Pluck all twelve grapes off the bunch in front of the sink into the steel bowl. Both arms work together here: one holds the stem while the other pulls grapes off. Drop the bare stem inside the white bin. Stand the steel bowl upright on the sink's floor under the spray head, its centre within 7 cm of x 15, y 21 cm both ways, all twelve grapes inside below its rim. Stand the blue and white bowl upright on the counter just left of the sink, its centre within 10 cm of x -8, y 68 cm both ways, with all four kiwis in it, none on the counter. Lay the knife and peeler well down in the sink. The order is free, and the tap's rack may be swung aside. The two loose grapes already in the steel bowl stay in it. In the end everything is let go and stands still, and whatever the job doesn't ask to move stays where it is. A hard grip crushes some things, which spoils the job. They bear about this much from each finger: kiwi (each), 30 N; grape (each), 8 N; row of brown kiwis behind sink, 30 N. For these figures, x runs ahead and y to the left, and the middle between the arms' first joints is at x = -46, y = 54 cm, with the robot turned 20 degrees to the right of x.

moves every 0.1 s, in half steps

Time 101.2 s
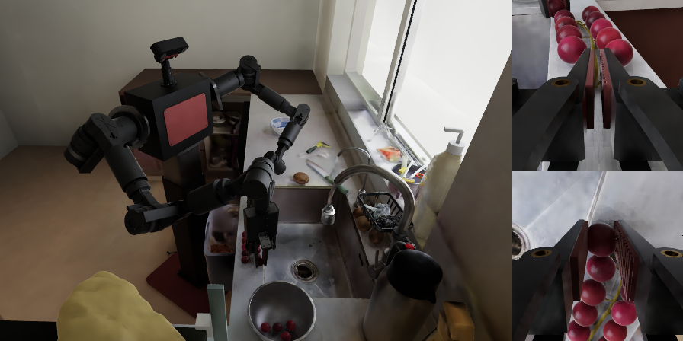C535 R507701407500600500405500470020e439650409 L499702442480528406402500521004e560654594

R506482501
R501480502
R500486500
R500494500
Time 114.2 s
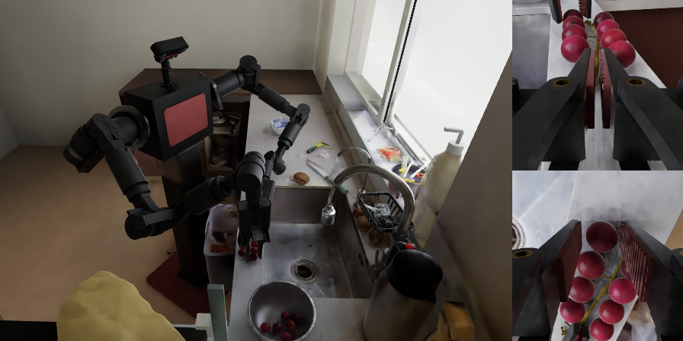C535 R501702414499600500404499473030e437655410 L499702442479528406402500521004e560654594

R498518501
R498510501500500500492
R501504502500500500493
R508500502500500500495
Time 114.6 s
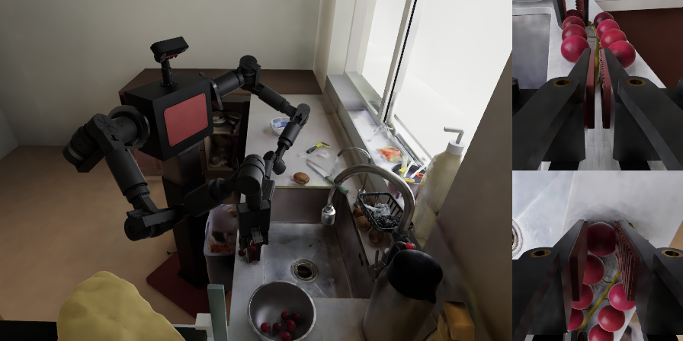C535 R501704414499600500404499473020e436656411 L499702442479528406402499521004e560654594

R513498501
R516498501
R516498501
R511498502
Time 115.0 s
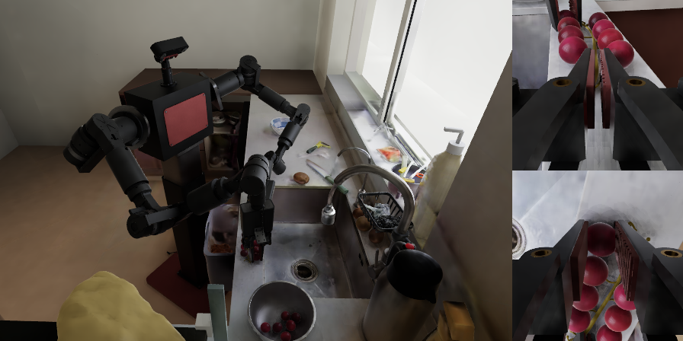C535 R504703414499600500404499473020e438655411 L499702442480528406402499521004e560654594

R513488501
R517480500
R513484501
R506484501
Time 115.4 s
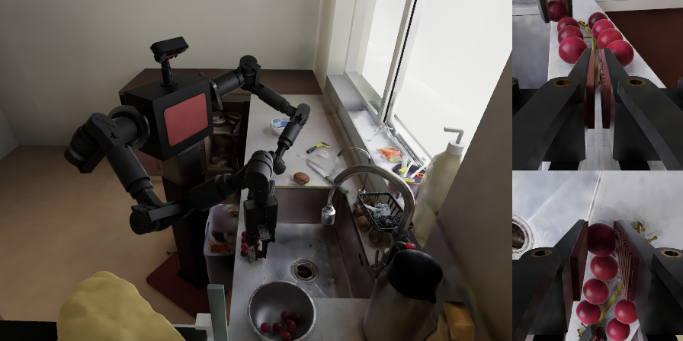C535 R507700414500600500404500473020e440652412 L499702442480528406402500521004e560654594

R501478502
R500484500
R500494500
hold
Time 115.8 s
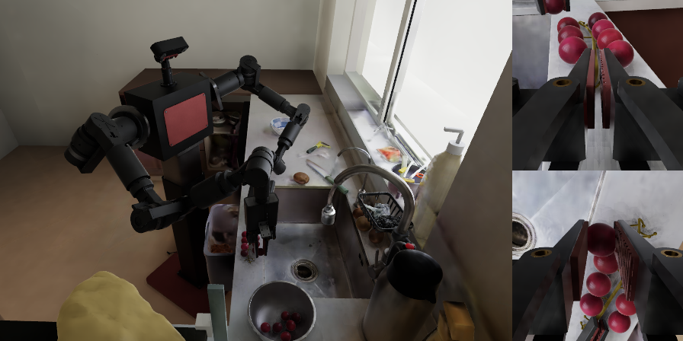C535 R507698415500600500404500473020e441650412 L499702442480528406402500521004e560654594

hold
R526478460498520489500e503490493
R572426368491560470500e508466483
R589380294486588454500e509448474
R560390319489574462500e506454477
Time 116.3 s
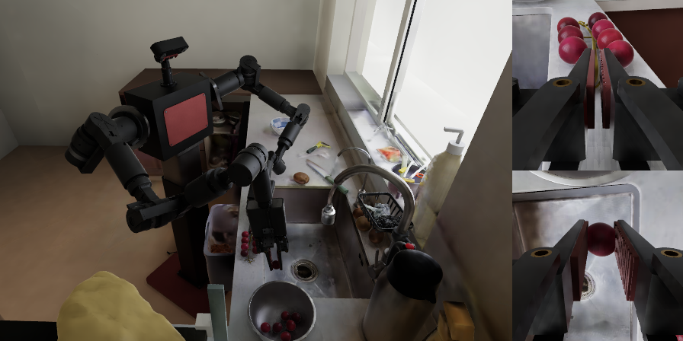C535 R520683387519598489403520515020e442645409 L499702442480528406402500521004e560654594

R521444413496532483500e504476488
R504486481499506496500
hold
hold
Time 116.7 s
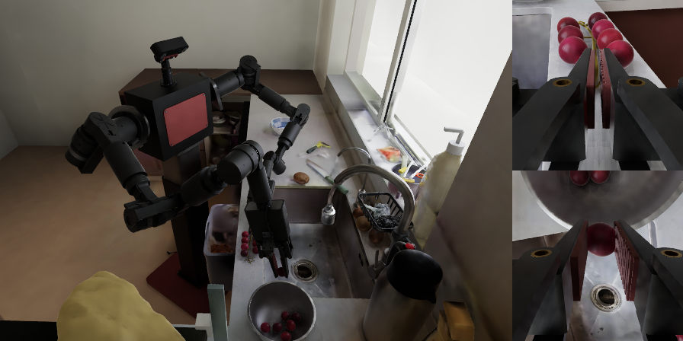C535 R521678380522596486406525523020e442643408 L499702442480528406402500521004e560654594

hold
hold
R514532478499510496500e495522506
R531592435495530486500e479564512
R526610424494534485500e473576514
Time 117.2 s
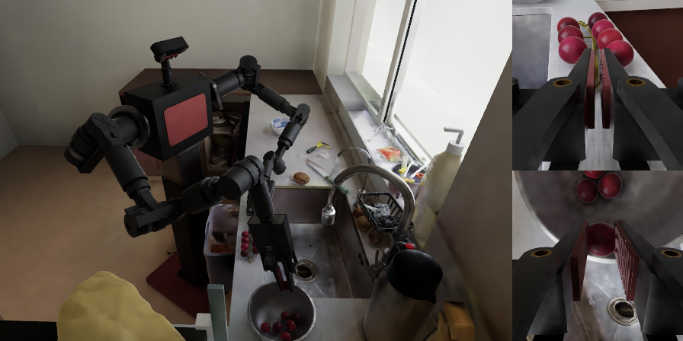C535 R525689372526595481411531534020e440648409 L499702442480528406402500521003e560654594

R506566459497516492500e484544508
R500518490
hold
hold
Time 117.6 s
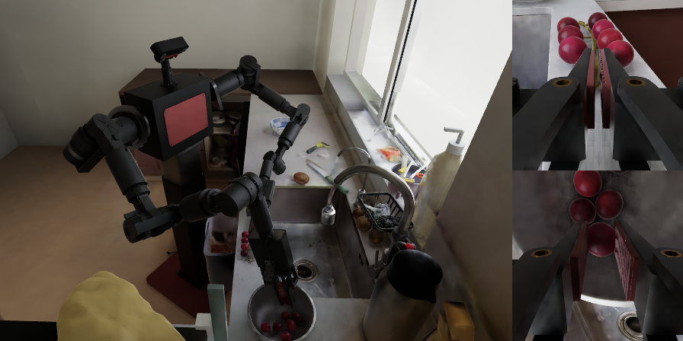C535 R525694369527594479414533538020e438654410 L499702442480528406402500521003e560654594

hold
R500498500500500500513
R500498500500500500513
R500498500500500500511
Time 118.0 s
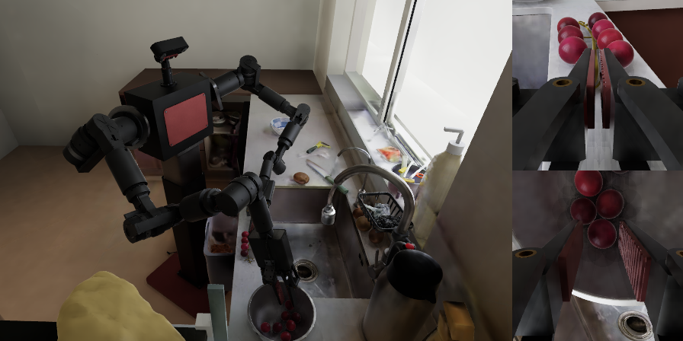C535 R525694369527594479414533538030e438653410 L499702442480528406402500521003e560654594

hold
hold
hold
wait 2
R493478514502500503500e504484495
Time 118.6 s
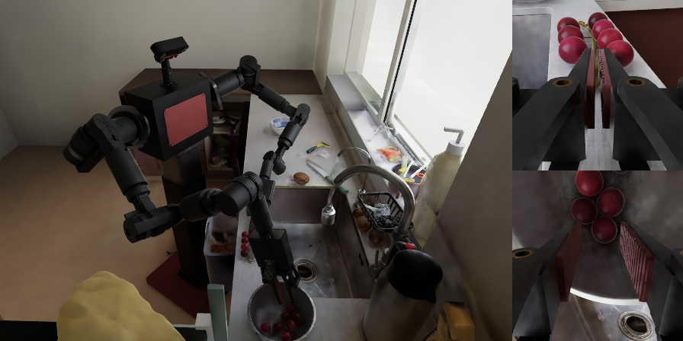C535 R525694370527594480414533538031e439653410 L499702442480528406402500521003e560654594

R478436539505498507500e510460486
R473424542505498507500e510456483
R486456522e505476489
R498488504
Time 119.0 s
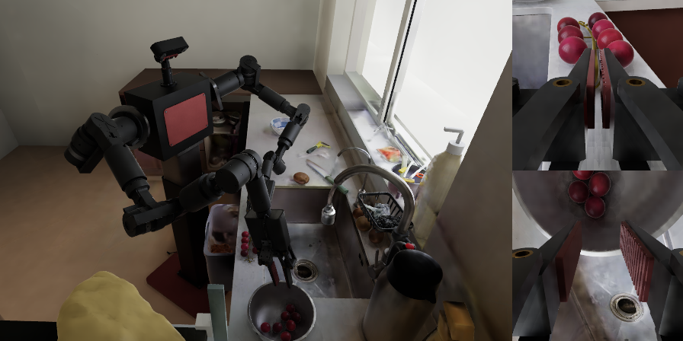C535 R522683376524595482412529538031e440647408 L499702442480528406402500521003e560654594

hold
hold
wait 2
R495506521503500501500e496506498
R479520575511498505500e487516495
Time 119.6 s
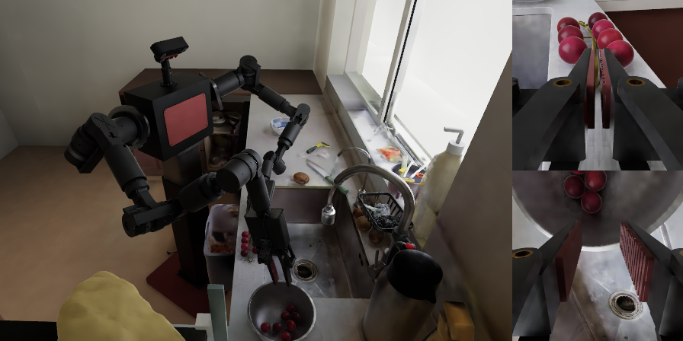C535 R521684380524596484412528539031e439647407 L499702442480528406402500521003e560654594

R449540634519494514500e480524492
R412556669521490524500e473530489
R380562669517488532500e470532489
R375554636513488533500e472526490
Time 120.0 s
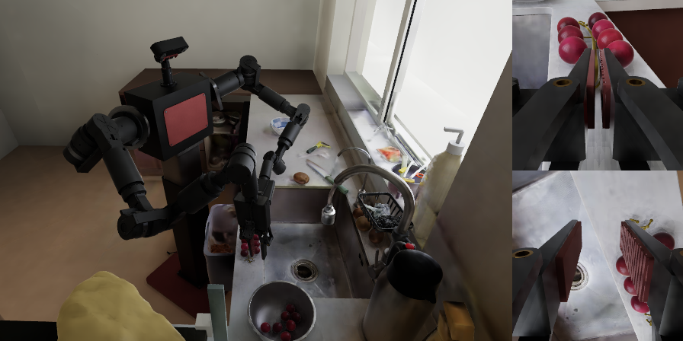C535 R502694412507600498408507538031e435652406 L499702442480528406402500521003e560654594

R408536582506490523500e481518494
R458516531502496511500e491508497
R490504507
hold
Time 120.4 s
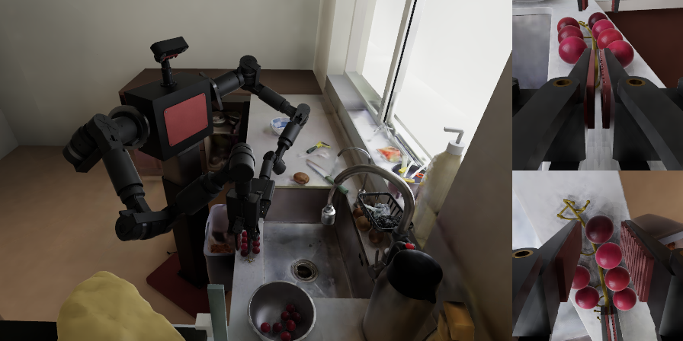C535 R493697419499600500406499535031e433654405 L499702442480528406402500521003e560654594

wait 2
R502512499
R502522499
R500520500
R500518500500500500495
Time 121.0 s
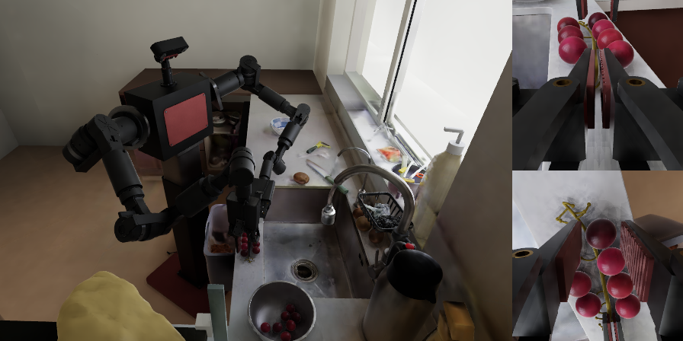C535 R494701418499600501407499536031e432656405 L499702442480528406402500521003e560654594

R500520500500500500495
R498520501
R498510501500500500492
R500504500500500500493
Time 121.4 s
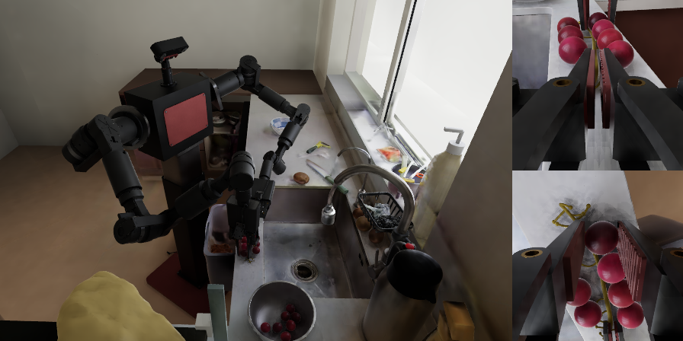C535 R494703418499600500407499536023e430657405 L499702442480528406402500521003e560654594

R493500500500500500495
R487498502
R484498501
R484500501
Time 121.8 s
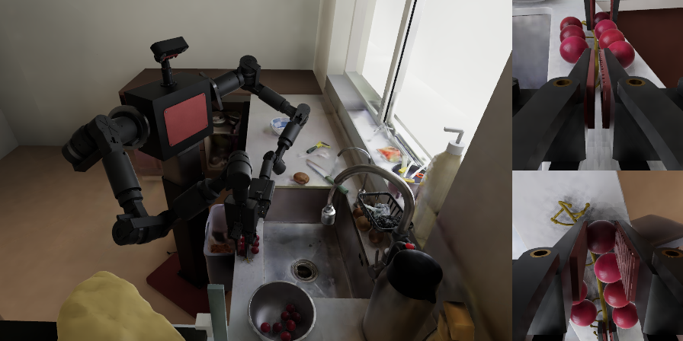C535 R492703419500600501407500536021e429658404 L499702442479528406402500521003e560654594

R488500501e491496487
R488490501e493490486
R483480500
R487484499
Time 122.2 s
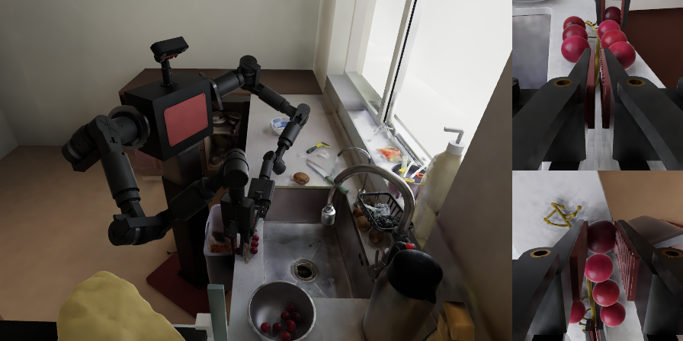C535 R489701419499600501407499536021e428657402 L499702442479528406402500521003e560654594

R496484501
R500480500
R500484500
R502494499
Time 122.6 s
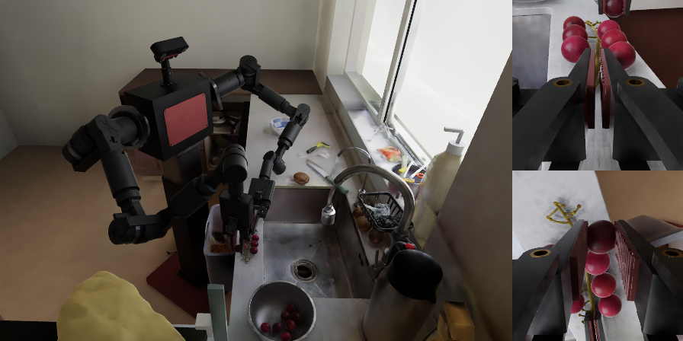C535 R489698419499600501406499535021e429656402 L499702442479528406402500521003e560654594

hold
hold
R514494481498500497500e499494496
R550476432494504487500e500480486
R586452367489508476500e498462472
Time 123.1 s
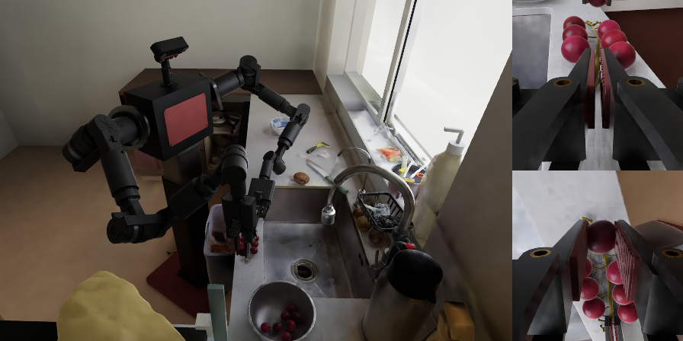C535 R495695410505600498407506536021e429653400 L499702442479528406402500521003e560654594

R598432314482508471500e494450463
R584418293478510471500e493446461
R556422312480510477500e493452468
R527444373485506486500e494470480
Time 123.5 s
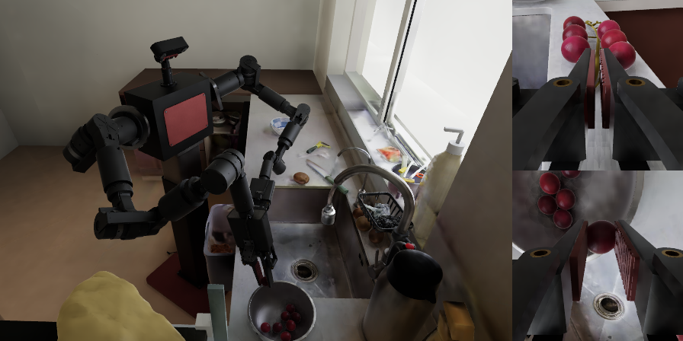C535 R510681373523596483411527537021e428644394 L499702442479528406402500521003e560654594

R507476447494504495500e496488491
R501494487
hold
hold
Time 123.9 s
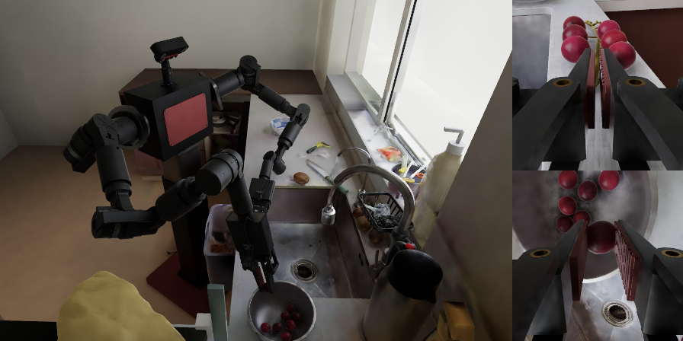C535 R511679369524595482412529538021e427643393 L499702442479528406402500521003e560654594

hold
R508534487499500498500e491522501
R521592459495500493500e472558505
R517610454495502493500e465568505
R503566476e479538505
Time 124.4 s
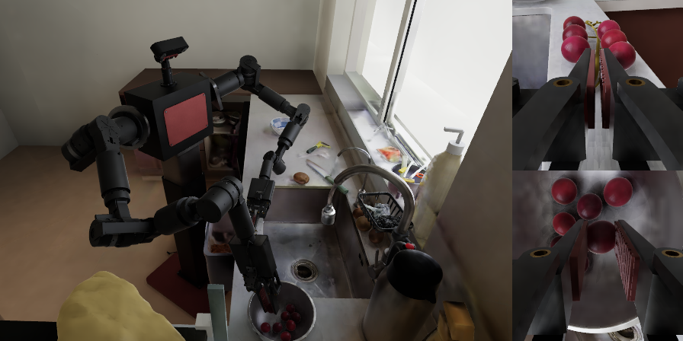C535 R514694362527594479413533538021e424651393 L499702442479528406402500521003e560654594

R497518495
hold
hold
hold
hold
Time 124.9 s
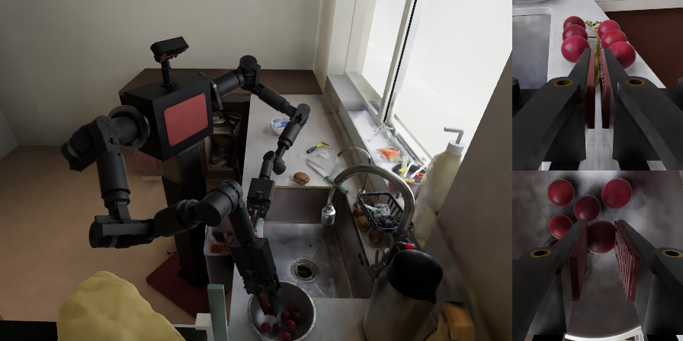C535 R514695362527594479414533538021e423652394 L499702442479528406402500521003e560654594

R500500500500500500513
R500498500500500500513
R500498500500500500511
hold
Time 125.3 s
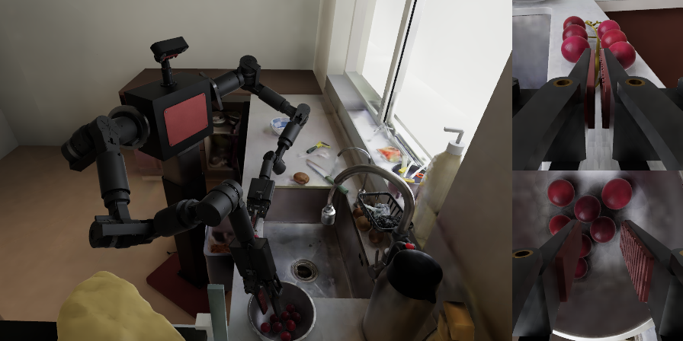C535 R514695362527594479414533538031e423652394 L499702442479528406402500521003e560654594

hold
hold
hold
R498474526502492503500e513484501
R488426571503476512500e536456507
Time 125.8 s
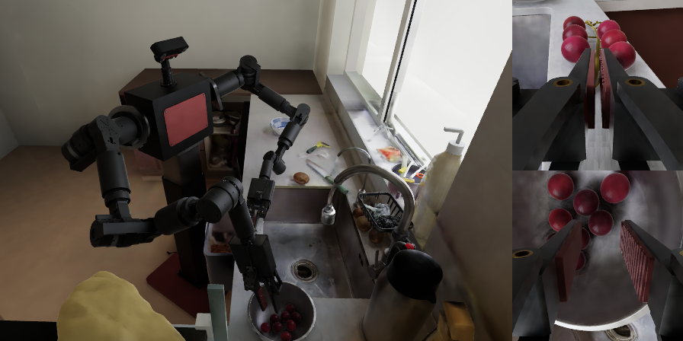C535 R513691366525595481411530534031e425650394 L499702442479528406402500521003e560654594

R485410581503474512500e542446508
R494444545503488505500e523468506
R501484512
hold
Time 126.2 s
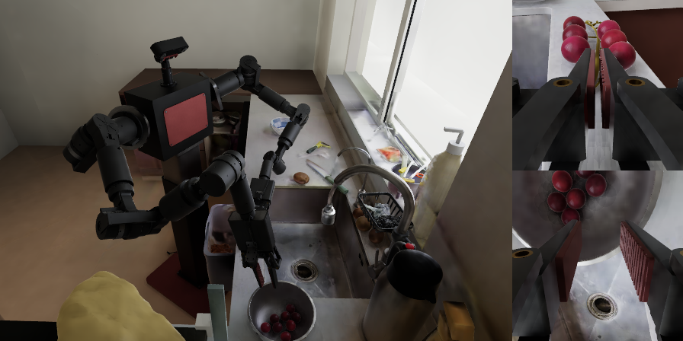C535 R512681374524596485407527527031e430644395 L499702442479528406402500521003e560654594

hold
hold
R494530562502480511500e512514518
R473580695511438534500e541540564
R445602792515408548500e561556604
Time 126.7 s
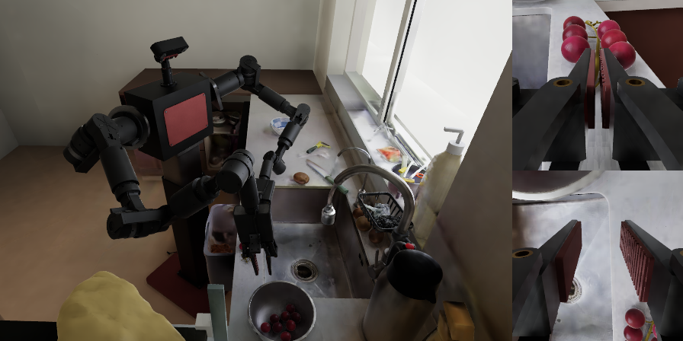C535 R507691398511599494401511500031e433648401 L499702442479528406402500521003e560654594

R462560693510442529500e540536572
R472528618507464517500e524520549
R483512557504480509500e512508525
R492506527502492503500
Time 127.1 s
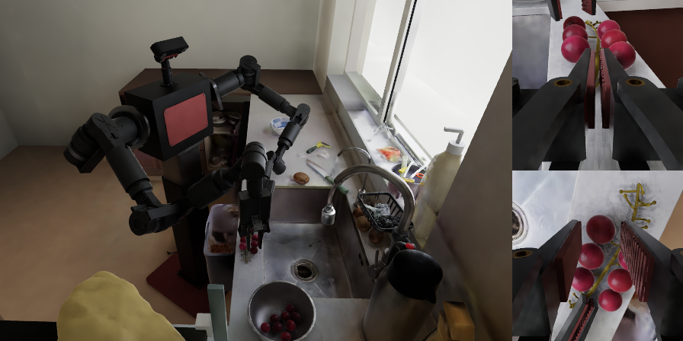C535 R502698421499600501403499475031e439653412 L499702442479528406402500521003e560654594

hold
hold
hold
hold
R500512500
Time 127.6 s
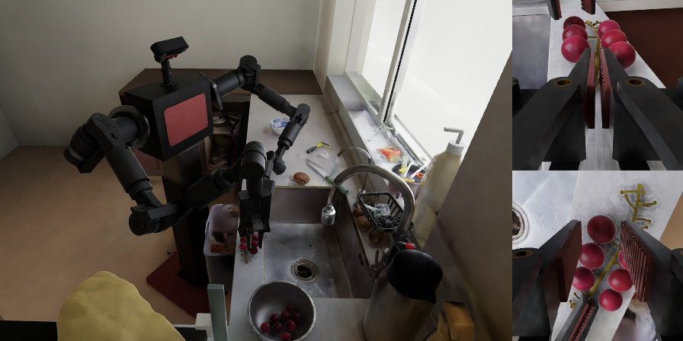C535 R502698421499600501403499475031e439653412 L499702442479528406402500521003e560654594

R500522500
R497520499
R498518501500498500495
R500520500500498500495
